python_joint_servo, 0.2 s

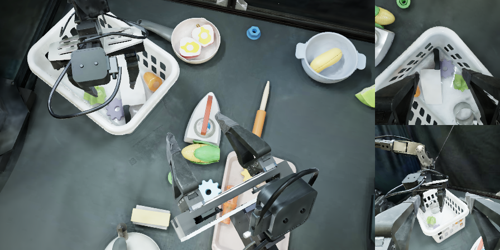R joints 26 5 21 -98 79 132, 1 -9 324, 76 65 2, 64 -73 -24, 61. L joints 34 -4 27 -25 72 106, 99 171 148, -36 -18 -91, -44 90 0, 61. Camera -117 -24 719, 30 7 -95, 24 -97 0
right.servo_j([0.460, 0.086, 0.370, -1.702, 1.371, 2.301])
right.gripper.move(0.061)
left.servo_j([0.592, -0.065, 0.468, -0.441, 1.252, 1.844])
left.gripper.move(0.061)

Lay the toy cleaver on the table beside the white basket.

left.servo_j([0.608, -0.013, 0.443, -0.458, 1.291, 1.902])
